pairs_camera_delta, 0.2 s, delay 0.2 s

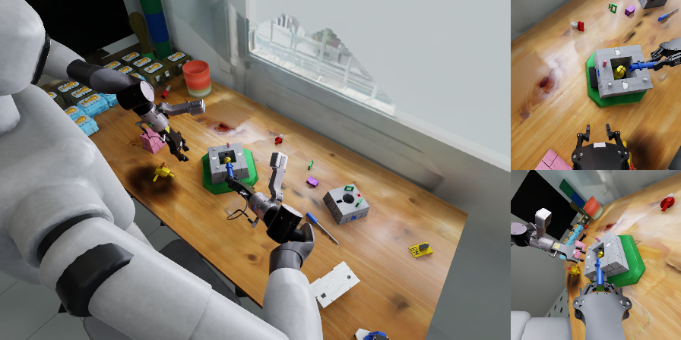R -69 30 833, -54 -40 74, 68 30 66, 16. L -245 -60 935, 34 56 76, 11 78 -62, 41. Camera 735, 0 -62 -78

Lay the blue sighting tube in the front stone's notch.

R: position x=+0 y=+3 z=+4 rotation rx=+0.0 ry=+0.1 rz=+0.0 grip=-16 | L: position x=+0 y=+0 z=+0 rotation rx=+0.0 ry=+0.1 rz=+0.0 grip=+1
